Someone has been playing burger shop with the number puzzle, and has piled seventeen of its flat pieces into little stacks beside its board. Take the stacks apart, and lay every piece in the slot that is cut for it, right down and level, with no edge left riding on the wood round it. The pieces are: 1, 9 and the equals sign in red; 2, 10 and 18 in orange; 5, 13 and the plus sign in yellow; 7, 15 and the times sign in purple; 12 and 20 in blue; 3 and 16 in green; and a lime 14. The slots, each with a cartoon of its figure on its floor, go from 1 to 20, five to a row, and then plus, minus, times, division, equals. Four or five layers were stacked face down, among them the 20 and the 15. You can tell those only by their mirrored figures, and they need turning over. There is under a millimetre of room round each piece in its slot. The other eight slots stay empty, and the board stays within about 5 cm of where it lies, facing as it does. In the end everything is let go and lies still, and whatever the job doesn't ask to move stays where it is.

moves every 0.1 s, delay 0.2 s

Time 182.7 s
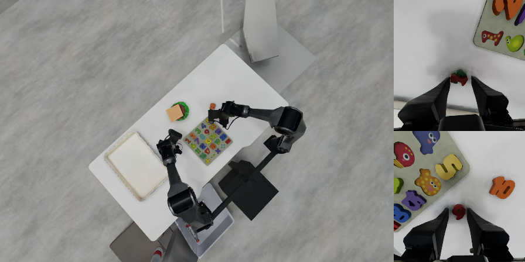C582 R538732307501600500501500600034 L461731263498600499587501451043

R500500500500500500492 L500500500500500500492
R500500500500500500492 L500500500500500500492
R500499500500500500495 L500500500500500500495
R500500500500500500495 L500500500500500500495
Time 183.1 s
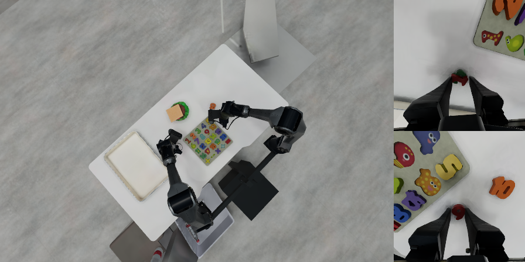C582 R538732307501600500501500600027 L461731263498600499587501451036

R500500500500500500506 L500499500500500500506
hold
hold
hold
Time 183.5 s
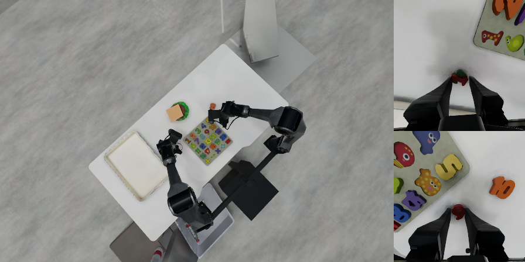C582 R538732307501600500501500600027 L461731263498600499587501451036

L500492500500499500500
L500483500500498500500
L512482507501495500500
L524482514501493500500
L534486519502492500500
L540490520501494500500
